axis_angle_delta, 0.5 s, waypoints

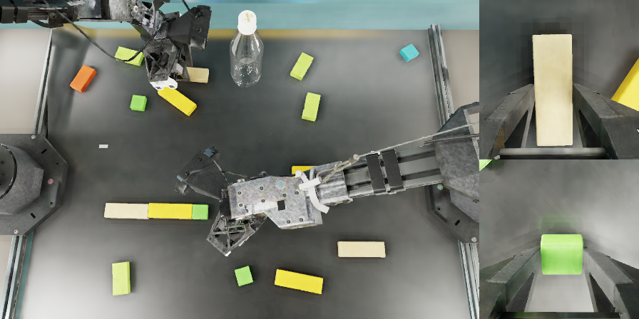R -60 -6 23, 0 -2 -100, 78 -63 1, 29. L 253 125 24, -4 -36 -93, -100 9 1, 27. Camera -134 0 704, 27 1 -96, 2 -100 -1

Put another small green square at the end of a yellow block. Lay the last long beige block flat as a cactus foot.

right position: 2.6 -1.6 3.3; rotation: 0.07 0.02 1.00 12.0; gripper: 1.8
left position: -4.2 2.9 3.4; rotation: -0.52 -0.60 0.61 2.1; gripper: 1.6
